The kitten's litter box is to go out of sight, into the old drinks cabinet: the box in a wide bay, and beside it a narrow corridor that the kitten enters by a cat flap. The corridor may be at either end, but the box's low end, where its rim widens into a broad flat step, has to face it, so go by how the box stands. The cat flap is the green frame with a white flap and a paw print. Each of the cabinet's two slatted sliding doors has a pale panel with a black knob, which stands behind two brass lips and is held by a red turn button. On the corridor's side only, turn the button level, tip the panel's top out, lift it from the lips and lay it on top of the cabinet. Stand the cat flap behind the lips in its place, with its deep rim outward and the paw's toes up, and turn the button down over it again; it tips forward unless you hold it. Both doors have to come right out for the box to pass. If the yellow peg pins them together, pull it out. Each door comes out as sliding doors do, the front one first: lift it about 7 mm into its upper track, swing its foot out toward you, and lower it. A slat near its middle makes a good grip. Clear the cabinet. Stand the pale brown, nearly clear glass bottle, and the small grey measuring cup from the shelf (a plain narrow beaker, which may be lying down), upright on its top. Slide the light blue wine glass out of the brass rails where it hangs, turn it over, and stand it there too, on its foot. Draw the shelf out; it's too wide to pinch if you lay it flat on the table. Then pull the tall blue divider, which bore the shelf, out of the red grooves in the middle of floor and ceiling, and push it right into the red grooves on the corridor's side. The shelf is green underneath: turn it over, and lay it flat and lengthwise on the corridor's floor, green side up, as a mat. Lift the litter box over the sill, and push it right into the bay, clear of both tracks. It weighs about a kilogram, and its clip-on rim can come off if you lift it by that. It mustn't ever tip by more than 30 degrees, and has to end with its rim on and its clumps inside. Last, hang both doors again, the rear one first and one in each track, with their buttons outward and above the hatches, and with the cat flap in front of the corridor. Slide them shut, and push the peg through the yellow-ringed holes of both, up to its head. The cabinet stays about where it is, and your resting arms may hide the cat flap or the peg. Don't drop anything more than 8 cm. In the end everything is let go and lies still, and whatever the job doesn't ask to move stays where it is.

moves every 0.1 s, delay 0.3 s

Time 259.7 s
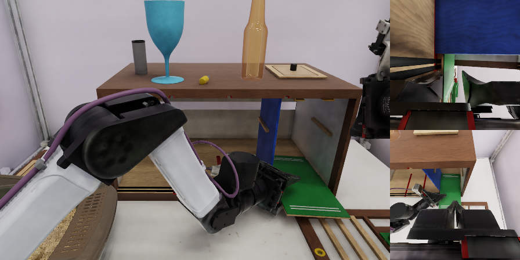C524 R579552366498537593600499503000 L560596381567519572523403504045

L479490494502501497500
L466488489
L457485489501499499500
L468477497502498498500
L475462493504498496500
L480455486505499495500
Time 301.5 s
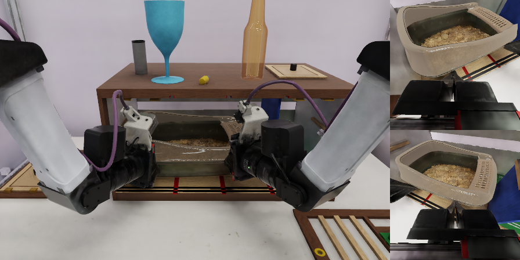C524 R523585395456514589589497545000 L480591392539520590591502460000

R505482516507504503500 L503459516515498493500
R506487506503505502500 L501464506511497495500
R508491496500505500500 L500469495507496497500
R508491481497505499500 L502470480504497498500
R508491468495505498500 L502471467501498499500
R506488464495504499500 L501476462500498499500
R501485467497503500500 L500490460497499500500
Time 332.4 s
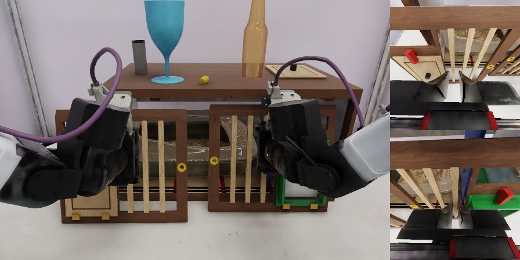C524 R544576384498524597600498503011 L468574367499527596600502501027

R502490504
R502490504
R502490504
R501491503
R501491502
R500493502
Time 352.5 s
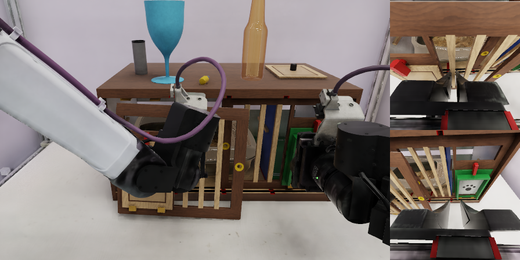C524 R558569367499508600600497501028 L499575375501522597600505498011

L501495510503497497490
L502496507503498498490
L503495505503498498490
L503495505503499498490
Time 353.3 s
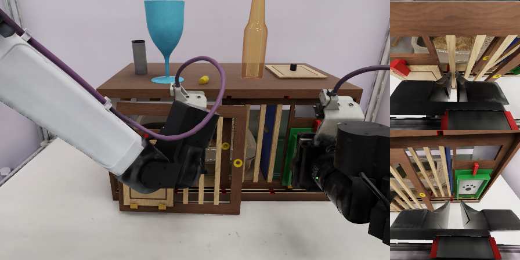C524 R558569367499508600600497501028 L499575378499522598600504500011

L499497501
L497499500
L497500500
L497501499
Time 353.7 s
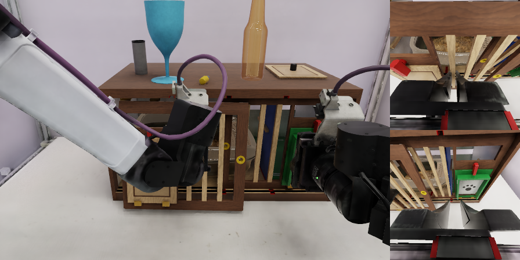C524 R558569367499508600600497501028 L500574380500520598600502500011

L498501499
L499502499
L499502499
L500502499
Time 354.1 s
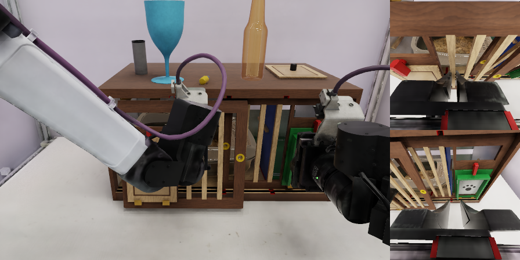C524 R558569367499508600600497501028 L500573380499519598600502501011

L500502499
L500502499
hold
L500500500499501501490
L499499501
L500495502
L500492503499501500490
L500492503
L500492503
L500492502
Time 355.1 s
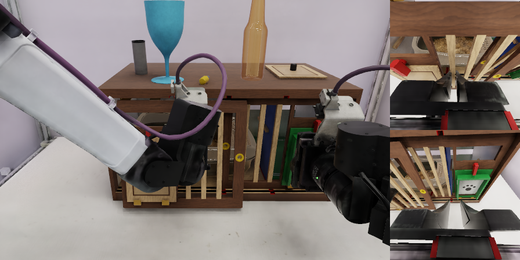C524 R558569367499508600600497501028 L500573380498519598600502502011

L501493501
L502493501
L502493501
L502493500
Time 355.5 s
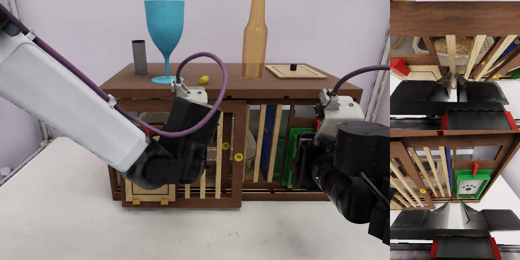C524 R558569367499508600600497501028 L499573380497520598600503502011

L501494500
L501495500
L501498500
hold
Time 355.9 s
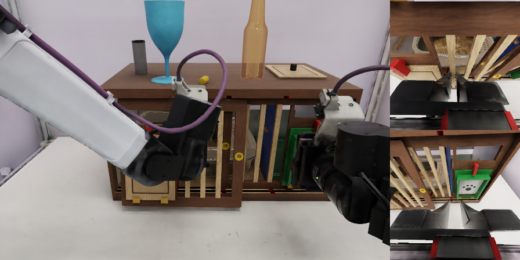C524 R558569367499508600600497501028 L500572381498520598600503501011

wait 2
L500497500501499498490
L500493499502498497490
L500493496502498497490
L500492493502498497490
L501491490502498498490
L501492488502498498490
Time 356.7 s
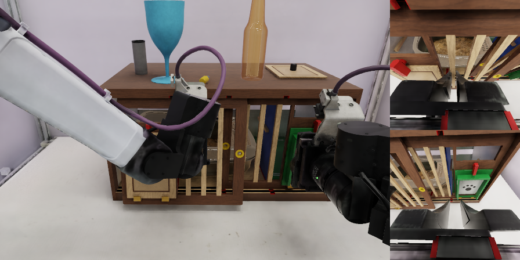C524 R558569367499508600600497501028 L500571381499520598600502501011

L501492493504498499490
L502488497506499499490
L502484501508499498490
L502479504510499497490
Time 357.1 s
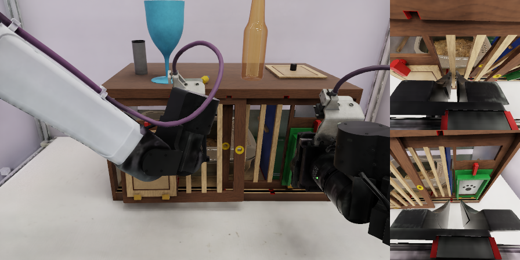C524 R558569367499508600600497501028 L500570380499519598600500501011

L503479508513499497490
L503481512516499496490
L503486513516499496490
L503488513515499496490
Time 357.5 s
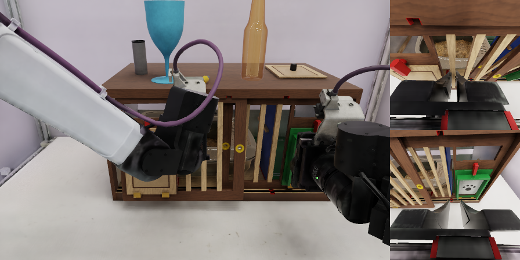C524 R558569367499508600600497501028 L500568381499517598600501501011

L502489510513499497490
L502492507510500497490
L501495505507500498490
L501498504505501498490
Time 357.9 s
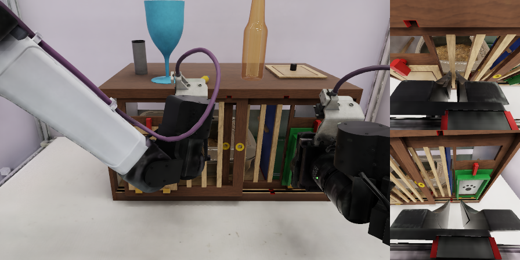C524 R558569367499508600600497501028 L500568383498510599600502502011

L500501503504501499490
L500503503504501500490
L500503503504500500490
L499503502503500500490
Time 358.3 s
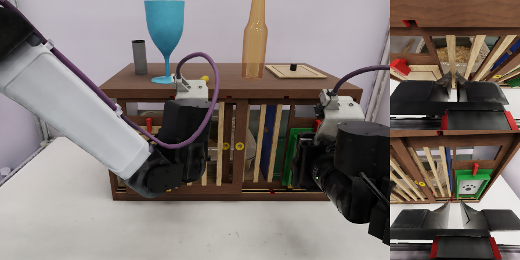C524 R558569367499508600600497501028 L500568384498507600600502502011

L499503502
L499503502
L500503502
L500503502
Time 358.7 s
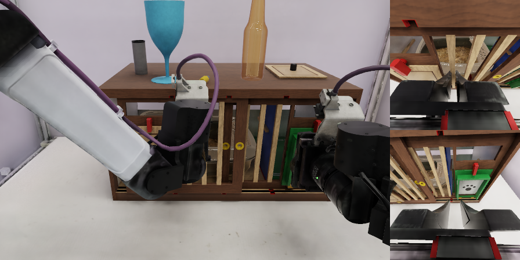C524 R558569367499508600600497501028 L500568384498506600600502502011

L500503501
L499502501
L499502500
L499503499
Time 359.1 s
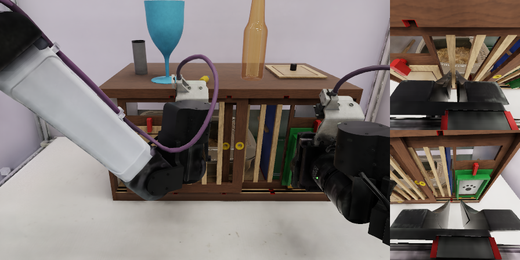C524 R558569367499508600600497501028 L500568385498505600600502502011

L499503499
L499503499
L500503499
L500503499
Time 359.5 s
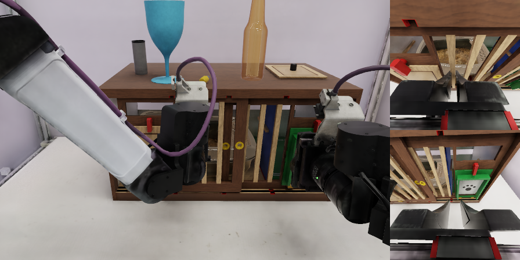C524 R558569367499508600600497501028 L500568385498503600600502502011

L499508499
L499513498499500502490
L498518498498500503490
L499523498497500505490
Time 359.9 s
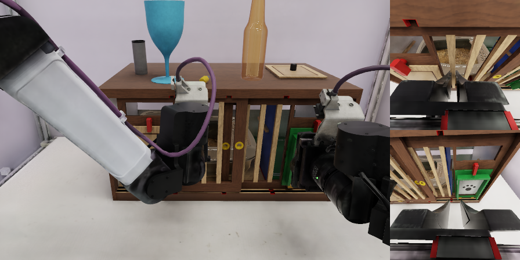C524 R558569367499508600600497501028 L500568385498503600600502502011

L499521497496500505490
L498520497496500505490
L498520496495500505490
L498520496495500505490
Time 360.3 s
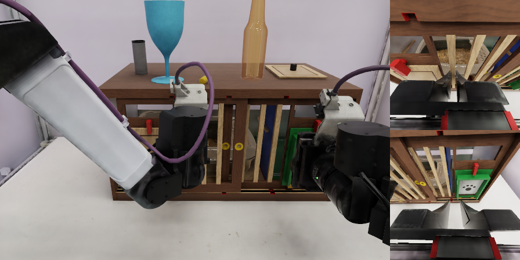C524 R558569367499508600600497501028 L500569385498502600600501502011

L498520496495500505490
L498519499496500504490
L499517502497500504490
L499517504498500504490
L498517505498500503490
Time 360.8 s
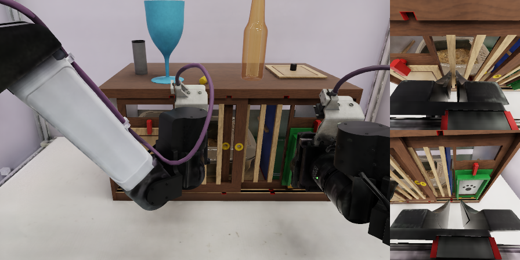C524 R558569367499508600600497501028 L500569385498501600600501502011

L498514503498499502490
L498510501498499501490
L498505499
L499502498499500500490
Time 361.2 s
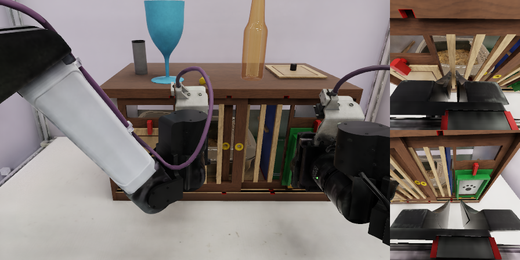C524 R558569367499508600600497501028 L500570386498499600600501502011

L499503498
L500503498
L500503498
L500503498
L500503498
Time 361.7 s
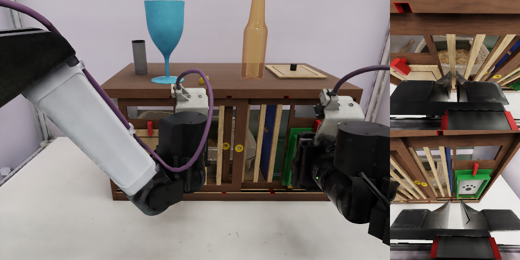C524 R558569367499508600600497501028 L500570386498499600600501502011

L500503498
L500503498
L500503498
L499503498
L499503498
L499503498
L499503499
L499503499
L499503499
L499503499499499500514
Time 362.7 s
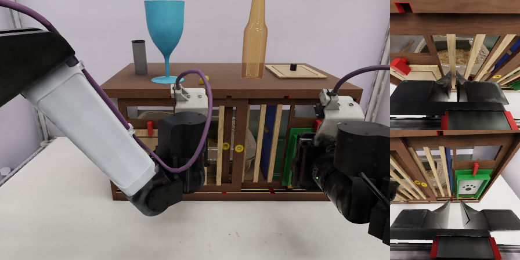C524 R558569367499508600600497501028 L500570386498499600600501502011

L499503499499499500507
L499503499499499501505
L502496501
L503492502
L503492502
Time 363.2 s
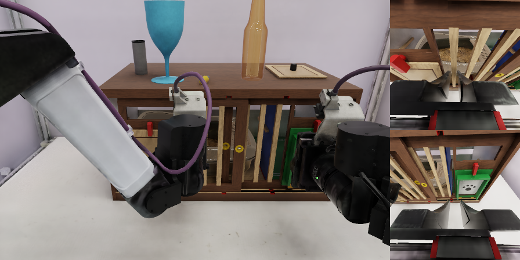C524 R558569367499508600600497501028 L499573385498501600600500502019

L502492502
L495491503503501500500
L489490503504501499500
L482491502504502499500
L475491501504502498500
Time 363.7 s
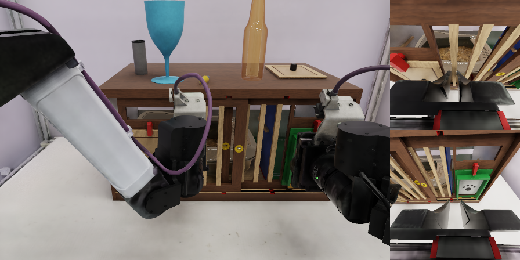C524 R558569367499508600600497501028 L499573385498502600600501502017

L469493501503500499500
L468494502503499499500
L478494502503499499500
L486495501
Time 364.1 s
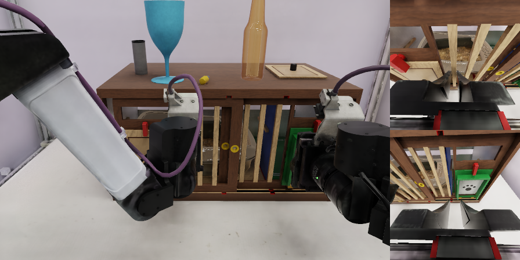C524 R558569367499508600600497501028 L496573385499501600600502501017

L492495502502498499507
L496496502501497499507
L500495502502497499509
L505494502502498498505
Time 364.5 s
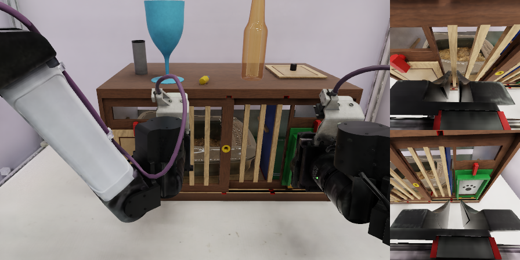C524 R558569367499508600600497501028 L492573385500500600600502500018

L505494494502498498500
L502496487502498498500
L501499476
L500499468
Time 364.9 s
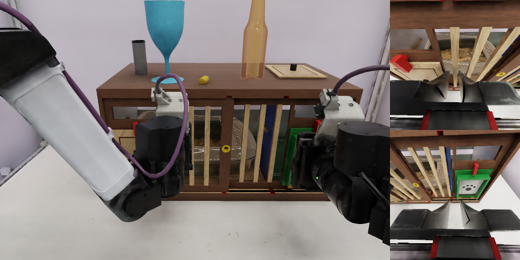C524 R558569367499508600600497501028 L491572385497499600600502503027

L499499468500500499500
L499496474501501498500
L493495478499500497500
L487500479497500499500
